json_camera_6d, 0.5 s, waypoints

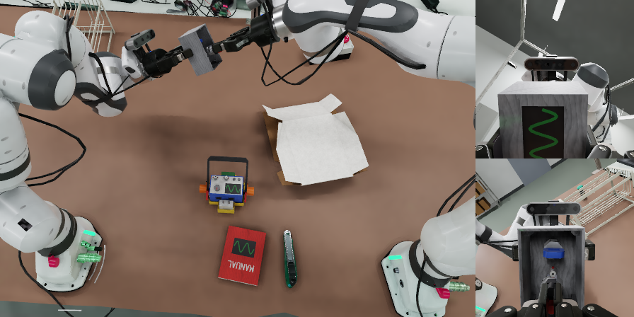R -52 -304 946, -87 17 46, 29 -58 76, 9. L -116 -308 967, 87 -17 -46, -29 58 -76, 73. Camera 1110, 1 -43 -90
{"right": {"position": [-0.052, -0.304, 0.946], "rotation": [-0.393, -0.798, -0.458, 0.290, -0.580, 0.762], "gripper": 0.009}, "left": {"position": [-0.116, -0.308, 0.967], "rotation": [-0.396, -0.797, -0.456, -0.293, 0.580, -0.760], "gripper": 0.073}}

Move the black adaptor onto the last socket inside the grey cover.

{"right": {"position": [-0.064, -0.303, 0.954], "rotation": [-0.391, -0.803, -0.449, 0.298, -0.572, 0.764], "gripper": 0.000}, "left": {"position": [-0.116, -0.308, 0.967], "rotation": [-0.395, -0.798, -0.455, -0.293, 0.580, -0.760], "gripper": 0.033}}
